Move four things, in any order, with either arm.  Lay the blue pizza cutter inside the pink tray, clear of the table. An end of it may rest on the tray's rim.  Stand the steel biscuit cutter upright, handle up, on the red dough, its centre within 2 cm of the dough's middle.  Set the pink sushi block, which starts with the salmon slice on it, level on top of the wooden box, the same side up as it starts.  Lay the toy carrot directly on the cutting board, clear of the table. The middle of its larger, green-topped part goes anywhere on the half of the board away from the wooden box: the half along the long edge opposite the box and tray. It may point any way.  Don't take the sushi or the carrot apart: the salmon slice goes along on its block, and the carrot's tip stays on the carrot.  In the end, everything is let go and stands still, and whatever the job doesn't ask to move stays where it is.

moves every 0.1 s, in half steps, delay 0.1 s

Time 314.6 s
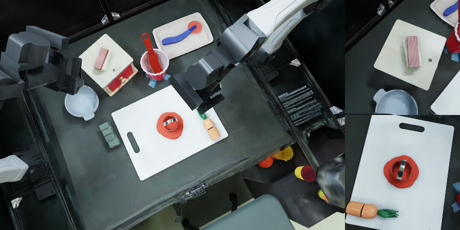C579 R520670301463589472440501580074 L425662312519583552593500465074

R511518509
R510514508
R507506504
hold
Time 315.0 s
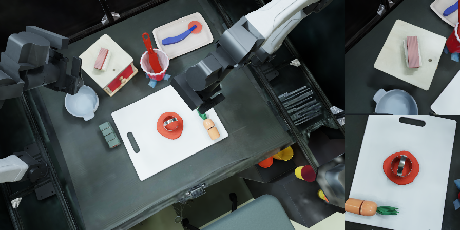C579 R522672302465590474440501580074 L425662312519583552593500465074

hold
hold
hold
hold
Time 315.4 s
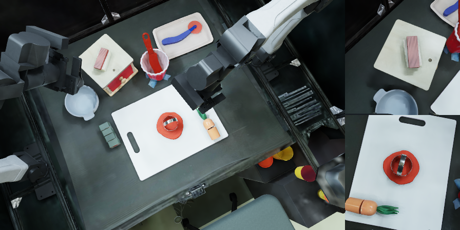C579 R522672302465590473440501580074 L425662312519583552593500465074

hold
hold
hold
hold
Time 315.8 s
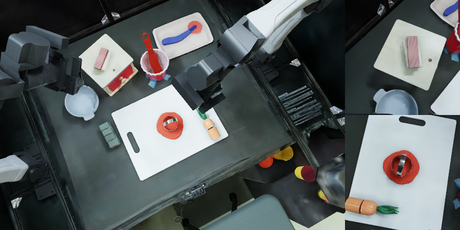C579 R522672302465590473440501580074 L425662312519583552593500465074

hold
hold
hold
hold
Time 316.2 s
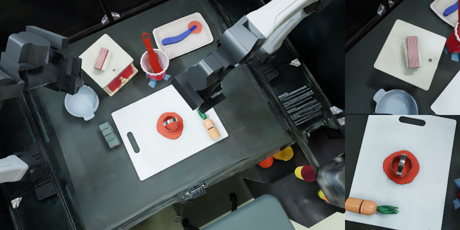C579 R522672302465590473440501580074 L425662312519583552593500465074

hold
hold
hold
hold
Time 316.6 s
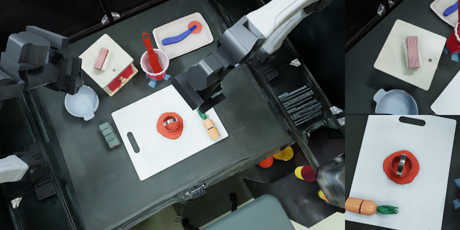C579 R522672302465590473440501580074 L425662312519583552593500465074

done
